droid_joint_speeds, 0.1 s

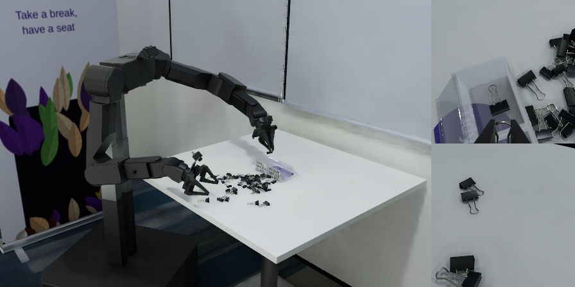R joints 4 5 -1 -105 -5 0 32, 447 -230 69, 94 0 -34, 0 -100 0, 99. L joints 63 -36 -80 73 63 -14 -26, 590 115 118, 52 -58 -63, -79 -61 -9, 10. Camera 987 -1670 802, -32 88 -34, 94 34 0

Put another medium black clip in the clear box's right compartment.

[0.00, 0.00, 0.00, 0.00, 0.00, 0.00, 0.00, 0.01, -0.04, 0.04, 0.05, -0.17, 0.11, -0.06, 0.13, 1.00]
